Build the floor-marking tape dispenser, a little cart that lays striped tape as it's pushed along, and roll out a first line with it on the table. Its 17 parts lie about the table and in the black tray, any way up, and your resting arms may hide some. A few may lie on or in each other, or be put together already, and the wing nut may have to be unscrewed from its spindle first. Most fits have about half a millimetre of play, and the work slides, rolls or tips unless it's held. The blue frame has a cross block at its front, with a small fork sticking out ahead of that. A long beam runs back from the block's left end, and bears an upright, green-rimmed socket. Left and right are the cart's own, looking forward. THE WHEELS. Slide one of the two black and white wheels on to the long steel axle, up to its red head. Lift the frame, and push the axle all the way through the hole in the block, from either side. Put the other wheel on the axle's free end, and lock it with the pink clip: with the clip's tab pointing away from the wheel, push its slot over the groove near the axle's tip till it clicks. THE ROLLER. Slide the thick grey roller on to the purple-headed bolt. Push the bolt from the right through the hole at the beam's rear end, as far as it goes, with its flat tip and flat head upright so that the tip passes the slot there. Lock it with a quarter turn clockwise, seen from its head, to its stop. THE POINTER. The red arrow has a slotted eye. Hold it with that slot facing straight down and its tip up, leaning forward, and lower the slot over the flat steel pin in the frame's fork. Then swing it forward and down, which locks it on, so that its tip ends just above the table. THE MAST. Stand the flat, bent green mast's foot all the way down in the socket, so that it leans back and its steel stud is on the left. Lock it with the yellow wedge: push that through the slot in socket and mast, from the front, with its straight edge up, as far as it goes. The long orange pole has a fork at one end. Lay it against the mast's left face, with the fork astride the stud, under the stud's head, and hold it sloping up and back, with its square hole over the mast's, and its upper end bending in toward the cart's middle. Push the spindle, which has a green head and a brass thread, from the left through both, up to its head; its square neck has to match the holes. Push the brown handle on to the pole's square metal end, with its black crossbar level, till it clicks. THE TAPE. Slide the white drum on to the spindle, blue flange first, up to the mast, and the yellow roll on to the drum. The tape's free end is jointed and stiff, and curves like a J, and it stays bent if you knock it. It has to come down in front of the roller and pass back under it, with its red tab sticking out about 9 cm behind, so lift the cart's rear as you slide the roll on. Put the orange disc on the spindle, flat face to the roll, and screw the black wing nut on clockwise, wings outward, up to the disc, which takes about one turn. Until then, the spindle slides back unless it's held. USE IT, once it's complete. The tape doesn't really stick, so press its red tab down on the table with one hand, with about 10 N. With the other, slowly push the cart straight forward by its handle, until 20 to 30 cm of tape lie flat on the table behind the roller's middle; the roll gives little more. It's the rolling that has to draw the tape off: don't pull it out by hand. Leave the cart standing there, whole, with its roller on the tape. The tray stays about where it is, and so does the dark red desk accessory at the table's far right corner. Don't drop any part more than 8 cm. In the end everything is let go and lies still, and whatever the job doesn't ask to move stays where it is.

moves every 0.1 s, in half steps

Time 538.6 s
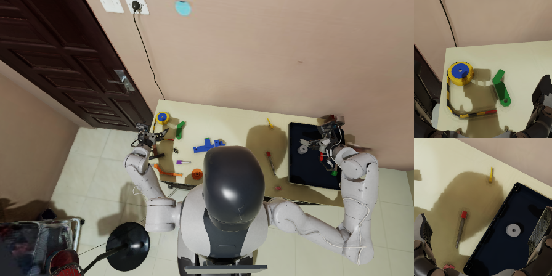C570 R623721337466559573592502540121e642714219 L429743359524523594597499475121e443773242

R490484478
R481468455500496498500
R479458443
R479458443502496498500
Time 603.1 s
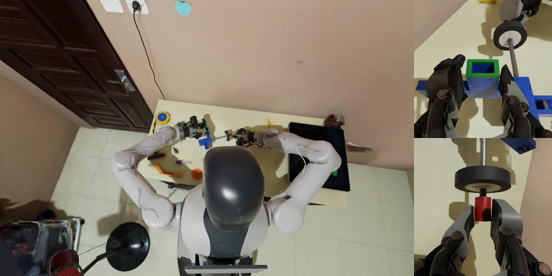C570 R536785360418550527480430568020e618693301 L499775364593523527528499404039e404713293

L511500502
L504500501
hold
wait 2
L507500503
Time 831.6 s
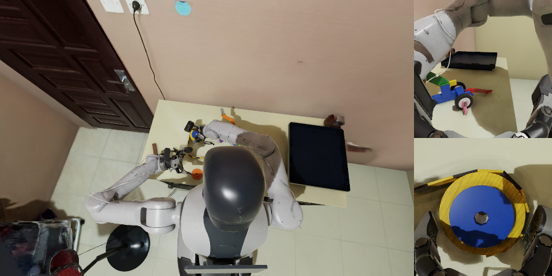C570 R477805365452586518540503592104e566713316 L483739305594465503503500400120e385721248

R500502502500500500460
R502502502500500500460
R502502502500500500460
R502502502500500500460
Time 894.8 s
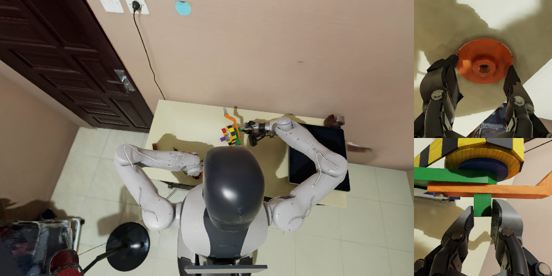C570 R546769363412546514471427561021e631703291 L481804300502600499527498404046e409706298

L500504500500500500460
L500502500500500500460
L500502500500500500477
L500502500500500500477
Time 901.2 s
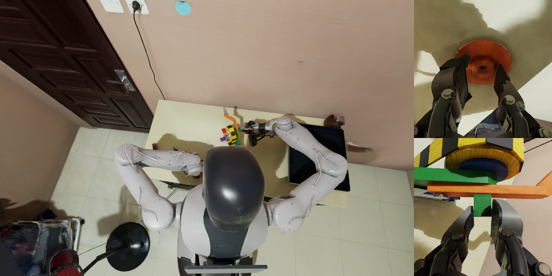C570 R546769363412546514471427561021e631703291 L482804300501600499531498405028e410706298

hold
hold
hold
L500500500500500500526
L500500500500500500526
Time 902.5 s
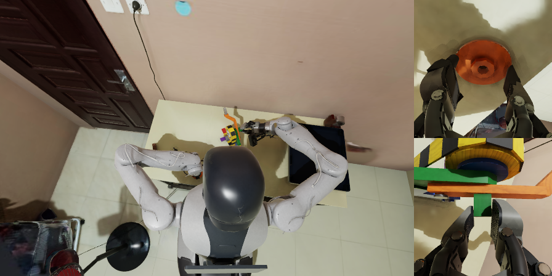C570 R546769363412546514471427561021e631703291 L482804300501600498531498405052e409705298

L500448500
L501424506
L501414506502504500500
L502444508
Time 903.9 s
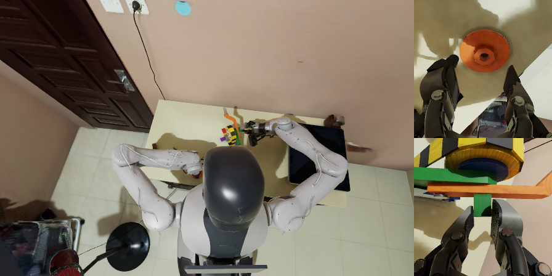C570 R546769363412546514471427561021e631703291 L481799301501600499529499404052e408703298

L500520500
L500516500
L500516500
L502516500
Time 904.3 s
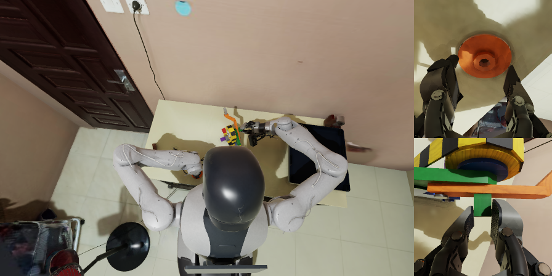C570 R546769363412546514471427561021e631703291 L481802301501600499530499404052e409705298

L502516500
L500518500
L500514500
L500508500500500500460
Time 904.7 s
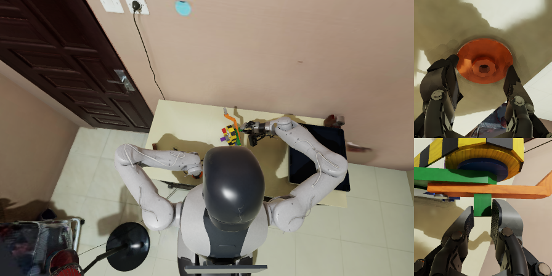C570 R546769363412546514471427561021e631703291 L481804300501600499530499404046e410706298

L502502502500500500460
L500502502500500500460
L500502500500500500477
L500500500500500500477
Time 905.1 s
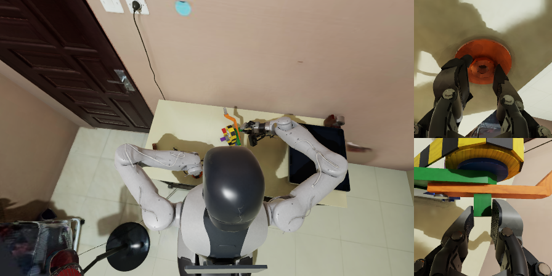C570 R546769363412546514471427561021e631703291 L481804300501600499529499404025e410706298

L500500500500500500477
L500502502
L500502502
hold
L500500500
L500500500500498500514
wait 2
L500500500500500500491
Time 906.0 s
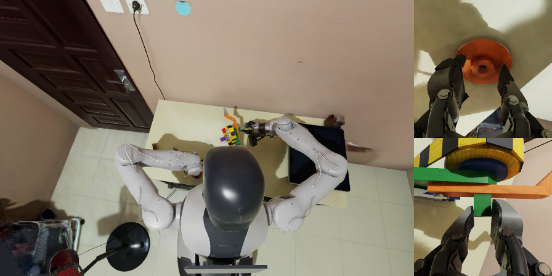C570 R546769363412546514471427561021e631703291 L481804301501600499530499405035e410706298

L500500500500500500489
L500500500500500500493
hold
L502500500
L500500500
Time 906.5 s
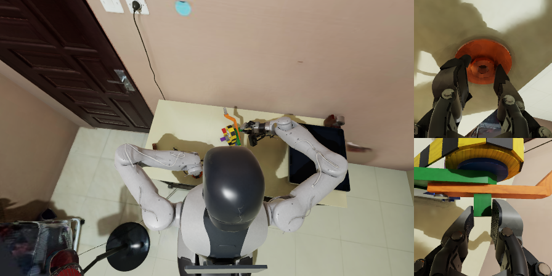C570 R546769363412546514471427561021e631703291 L481804301501600499530499405027e410706298

L500500500500500500526
L500500500500500500526
L500500500500500500517
hold
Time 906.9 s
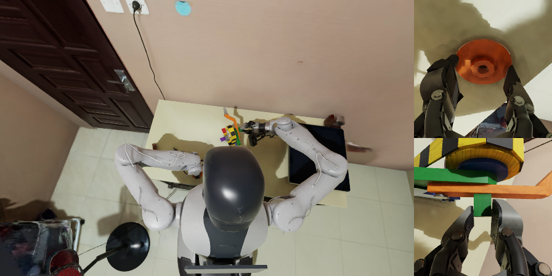C570 R546769363412546514471427561021e631703291 L481804301501600499530499405052e410706298

L500500500
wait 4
L500474502
L500448502
L503424506
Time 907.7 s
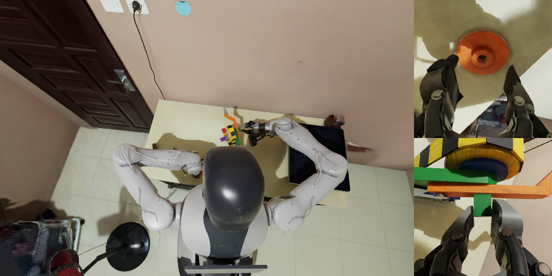C570 R546769363412546514471427561021e631703291 L481798300501600498530498405053e409703298

L503414506502504498500
L503446506
L501480506
hold
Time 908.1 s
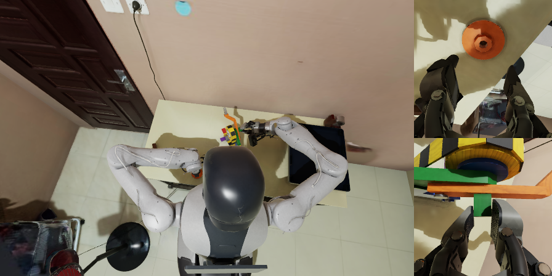C570 R546769363412546514471427561021e631703291 L482789301502600499529498404053e407699296

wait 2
L500524500
L500544500
L499544496
L499536496
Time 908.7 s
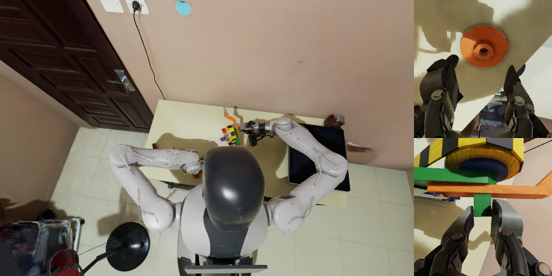C570 R546769363412546514471427561021e631703291 L481795301502600499529498404053e408702297

L500532498
L500530498
L500520500
L500516500
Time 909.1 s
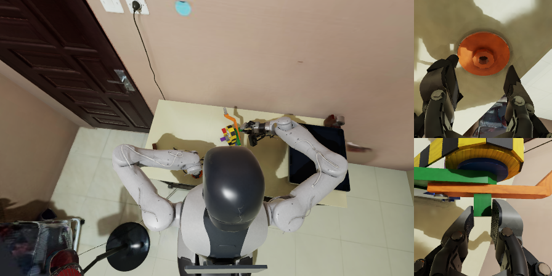C570 R546769363412546514471427561021e631703291 L481800301502600499529498404053e408704298

L502516500
L502518500
L500518500
L500518500
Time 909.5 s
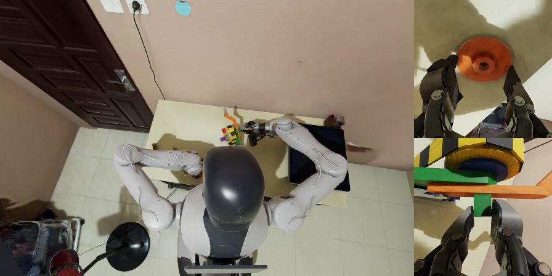C570 R546769363412546514471427561021e631703291 L482803301502600499529498404053e409705298

L500514500
L500508500500500502460
L500502500500500502460
L500502500500500500460
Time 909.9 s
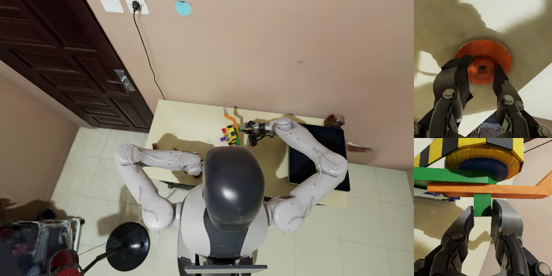C570 R546769363412546514471427561021e631703291 L482804301501600499529499404025e410706298

L500502500500500500477
L500502500500500500477
L500502500500500500477
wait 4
L500468502
L501434504
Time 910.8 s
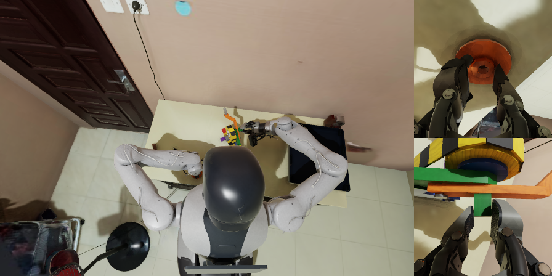C570 R546769363412546514471427561021e631703291 L481801300501600498529498404025e409705298

L508424529504500491490
L513434548509498484490
L514448561510496480490
L516458562508498478490
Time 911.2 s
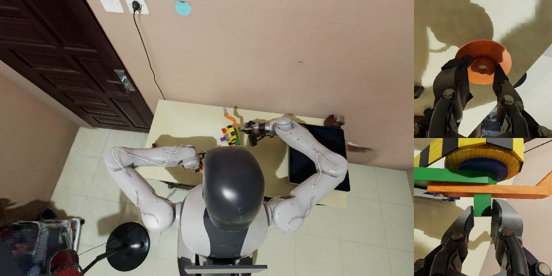C570 R546769363412546514471427561021e631703291 L484789309512599502529499404025e404699293

L515462568510496478490
L515462568512494475490
L519464566513494471490
L521466565512494467490
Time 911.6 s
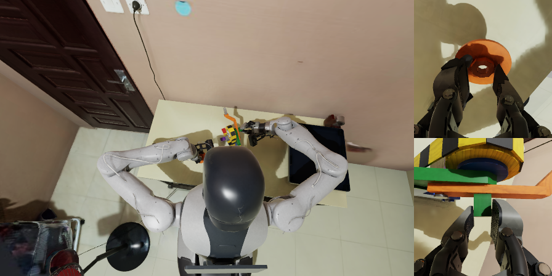C570 R546769363412546514471427561021e631703291 L489782322532594510531500405025e399699287

L522468561514496465490e473524466
L521472557514494465490e475528466
L524476548513494463490
L523478546514494465490
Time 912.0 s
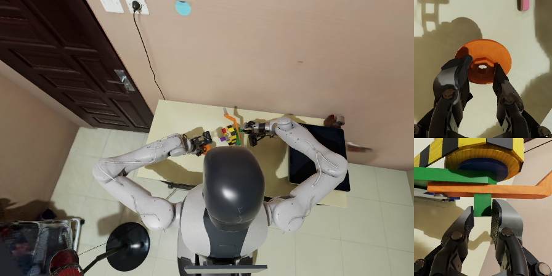C570 R546769363412546514471427561021e631703291 L495776333555581521534501406025e394703282

L522480543512494465490
L522480541512496465490
L520482541514496465490
L522482541514494465490
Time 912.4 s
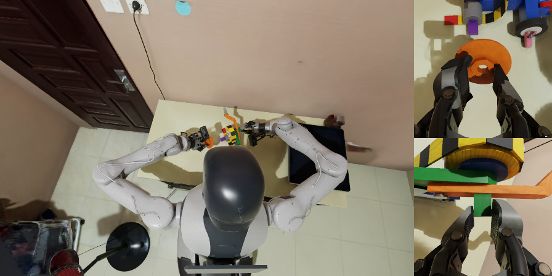C570 R546769363412546514471427561021e631703291 L500771342573561529536501407024e393707279

L522482539512494465490
L524482540511496463490
L525486534513498463490e509542504
L526490528514496465490e511546504
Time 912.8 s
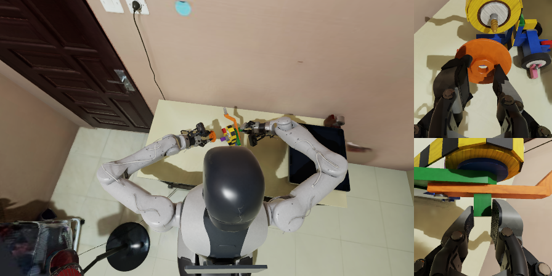C570 R546769363412546514471427561021e631703291 L505767349585540536539501408024e393713279

L527500513512496465490
L529506501512496465490
L528516485512496465490
L526522477510498468490
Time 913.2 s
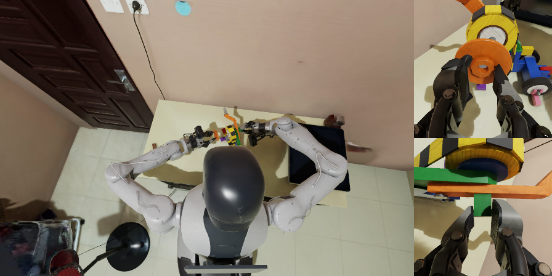C570 R546769363412546514471427561021e631703291 L510766350590512541542500409024e396722280

L519520480504500479490
L517512495502498489490
L519502504503498495490
L521500504501500496490
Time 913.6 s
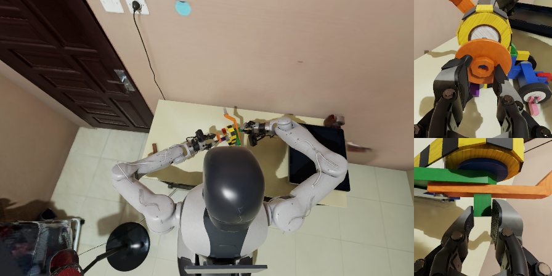C570 R546769363412546514471427561021e631703291 L514769348591502542542498409024e400728281

L517498505
L517500505501500496490
L517498505e513520502
L515500505501500496490
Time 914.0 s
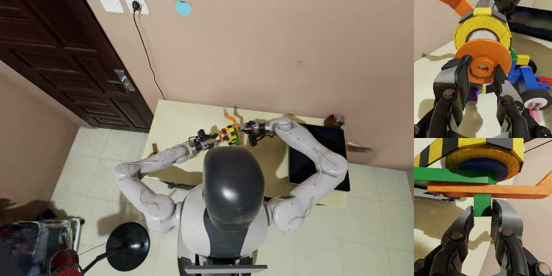C570 R546769363412546514471427561021e631703291 L517769349591499542542497409024e402730282

L511498504
L506498501
L502496502
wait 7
L507502503
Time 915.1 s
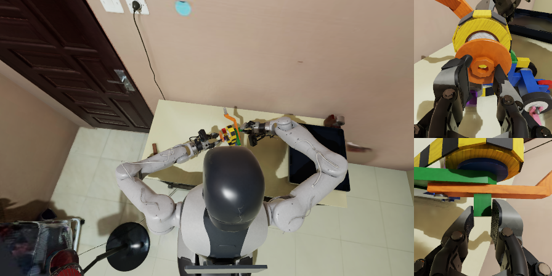C570 R546769363412546514471427561021e631703291 L518769349591498542542497409024e403732283

L511504506
L512504510
L512504510500502500490
L512502508
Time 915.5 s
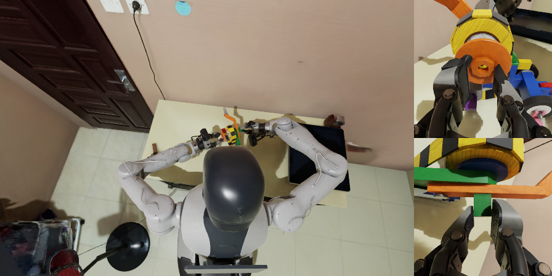C570 R546769363412546514471427561021e631703291 L521770350591498541541497409024e405733284

L514500508
L509500506
L509498506504500501490
L510500508509500502490
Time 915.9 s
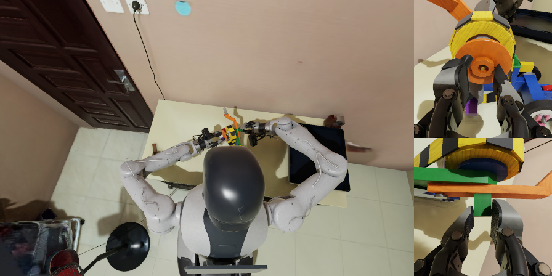C570 R546769363413546514471427561021e631703291 L523770352591498541541499409024e407733286

L509498504
R497500496 L506498501515500505490
R497500494 L504498499527500511490
R497500494 L504498499531500514490
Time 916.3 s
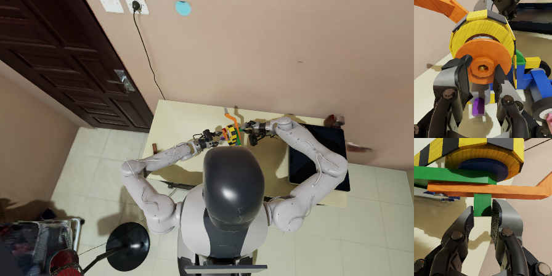C570 R546769364413546515471427562021e631703291 L524770352591498541541514410024e407733287

R495500495 L504498499533500514490
R498500498 L504498499533500514490
L502498500533500514490
L502498500531500514490e499506496
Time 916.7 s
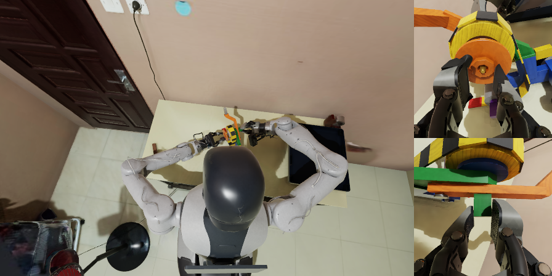C570 R546769363413546514471427562021e631703291 L524770352591497541539537416024e408732288

L502500500531500514490e501506496
L500498500518500507490
hold
hold
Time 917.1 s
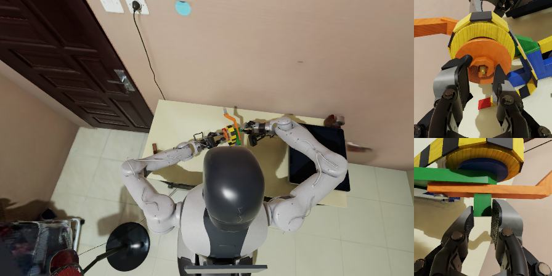C570 R546769363412546514471427561021e631703291 L524770352591498541536550422024e408733287

hold
L502498500486500492490
L506498501471500487490
L509498502466500484490
L509498502466500484490
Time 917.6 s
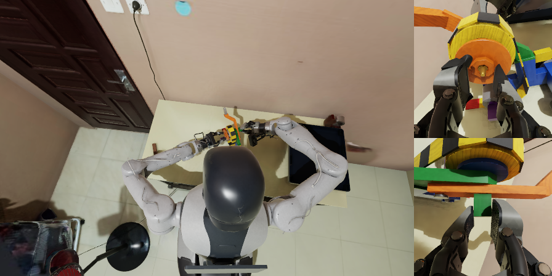C570 R546769363412546514471427561021e631703291 L525770353591498541540530413024e408734287

L509498502466500484490
L509498502466500484490
L509498502466500484490
L509496502466500484490
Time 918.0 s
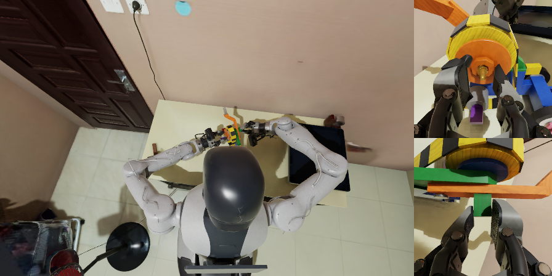C570 R546769363412546514471427561021e631703291 L526770353591498541541507409024e409736287

L504498501480500490490e502514491
L502498500495500497490e502512491
hold
hold
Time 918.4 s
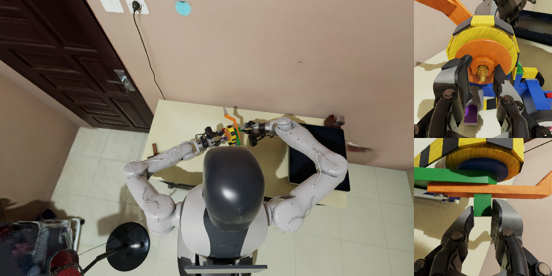C570 R546769363412546514471427561021e631703291 L527770353591498542542497409024e410738286

hold
hold
L506500501
L513500504
L513500504
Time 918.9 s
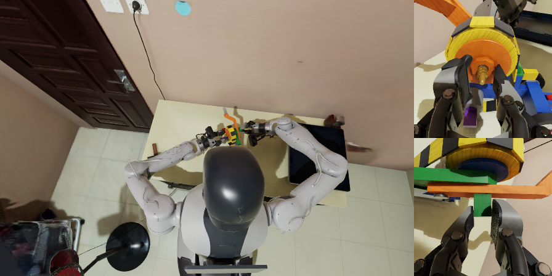C570 R546769363412546514471427561021e631703291 L528770354591498542542497409024e410738286

L506500501
hold
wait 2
L502500500500502500514
L502500500500502500505
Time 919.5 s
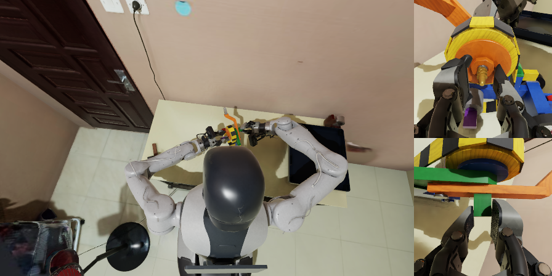C570 R546770363413546514471427562021e631703291 L528770354591498541541497409025e411738286

hold
L496504503
L496504503
hold
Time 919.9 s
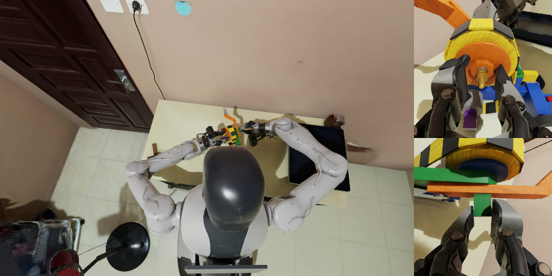C570 R546770363412546514471427562021e631703291 L529770354591497541541497409029e411738287

hold
L498502500500500500508
L498502498500500500509
L482502493500500500506
L467502486
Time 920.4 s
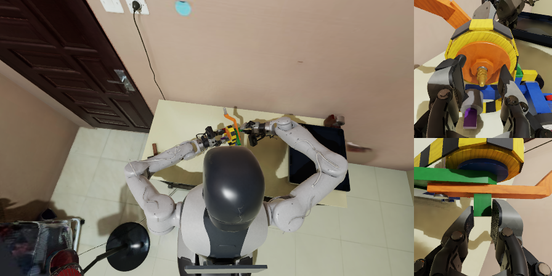C570 R546769363412546514471427562021e631703291 L527769353591497541541497409037e409737285

L445506478497498505500
L435508472495498507500
L431514479487496519500
L432518485481496528500
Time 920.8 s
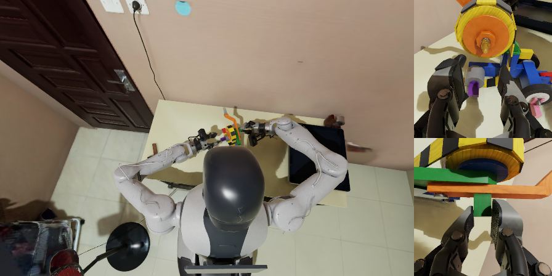C570 R546769363412546514471427561021e631703291 L516772349591505542542496409037e401733280

L433510489481496530506
L433510489480494532506e458458461
L435510488480494532506e464462462
L435508490480494532500
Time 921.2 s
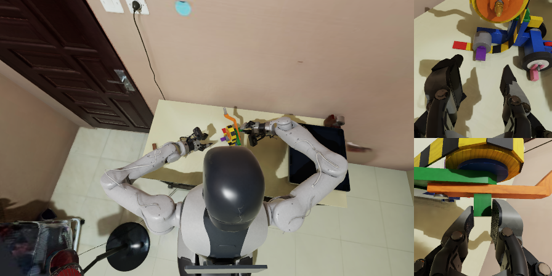C570 R546769363412546514471427561021e631703291 L501776347583536542547492412044e392723272

L435510492480494532505
L435506492482494532500
L435508492482494532505
L435508492480494532500
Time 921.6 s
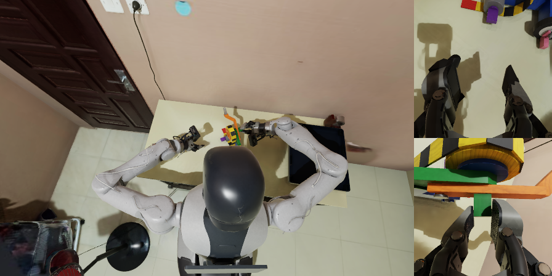C570 R546769363412546514471427561021e631703291 L488779344570561537553491416050e389716269

L435508492480494532500
L436508494482496532500
L435508492482496532505
L436508494480494534505
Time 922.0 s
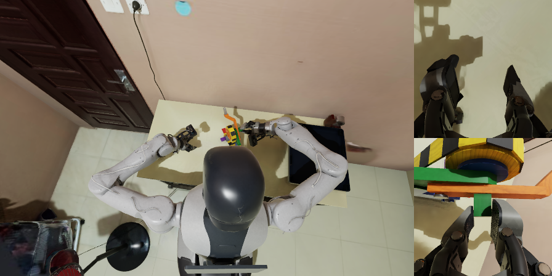C570 R546769363412546514471427561021e631703291 L477782342554579529557491418052e388712269

L434510494480492534506e504500511
L438508496482494532500e507506515
L439512491479494530505
L439512491480494532500
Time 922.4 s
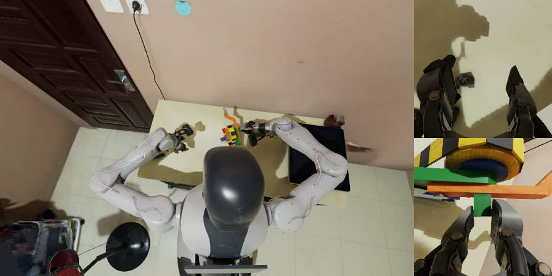C570 R546769363412546514471427561021e631703291 L461785340529594516563494422060e390712273

L444510494481494530505
L452508495484496523500
L460508495487496519500
L479506496492498512500
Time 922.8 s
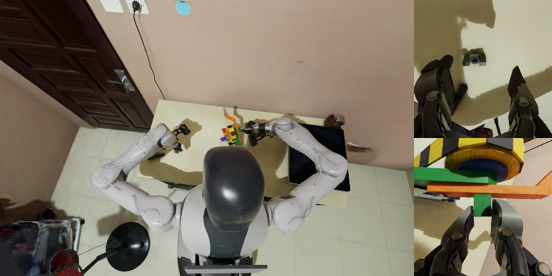C570 R546769363412546514471427561021e631703291 L452787338513599507566497425063e392711277

L483504497494498509500
L479504496494498511500
L479504498494498511500e505482513
L483504497494498509500e505478513
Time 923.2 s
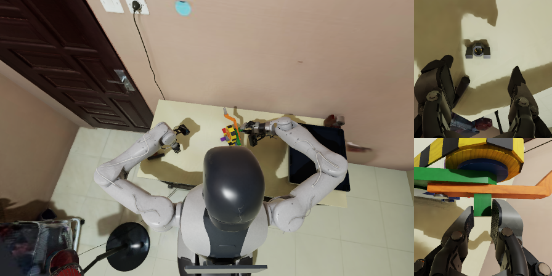C570 R546769363412546514471427561021e631703291 L449788338506600503567498425063e393710279

L482502499496498509500
L481504498495498507500
L483504497495498507500
L487504496495498507500
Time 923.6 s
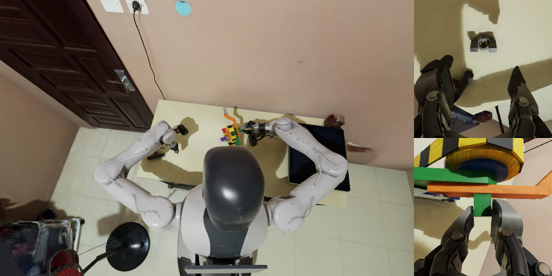C570 R546769363412546514471427561021e631703291 L446788337501600500567499426063e394709280

L494502499e504482509
Le501482506
hold
hold
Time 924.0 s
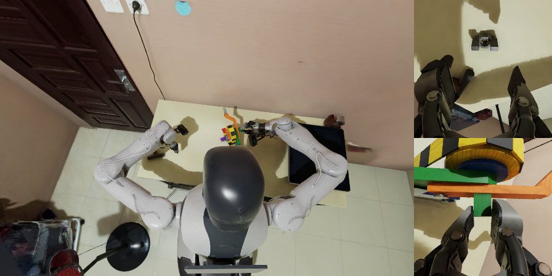C570 R546769363412546514471427561021e631703291 L445788337500600499568500426063e394707281

hold
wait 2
L502518500500488498500
L502534502500476498500
L502546498498472498500
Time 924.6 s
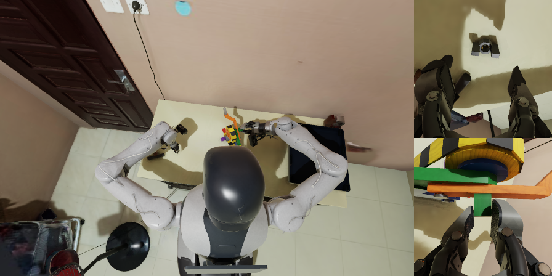C570 R546769363412546514471427561021e631703291 L445792338501600499576499435063e395708282

L504542497500474498500
L502528498500484498500
L501524496498494498500e503494507
L502524498498496500500e506492509
